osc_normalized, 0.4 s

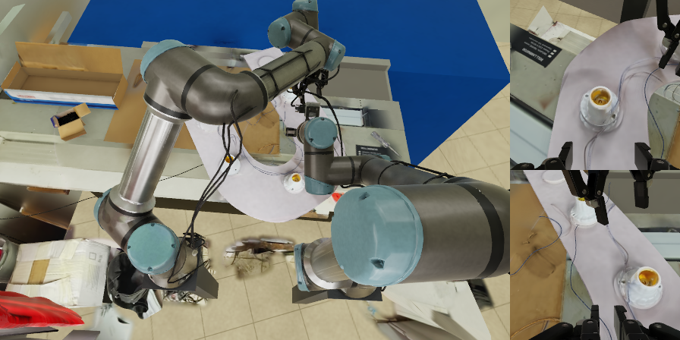R 431 -120 121, 56 -2 -83, -3 -100 0, 19. L 580 -152 128, -39 -21 -89, -47 88 0, 66. Camera -144 39 942, 46 0 -89, 5 -100 2

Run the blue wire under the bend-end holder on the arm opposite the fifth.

[-0.095, -0.026, -0.049, -0.001, 0.003, 0.000, 0.59, -0.078, -0.048, -0.016, 0.002, -0.003, -0.024, -0.51]
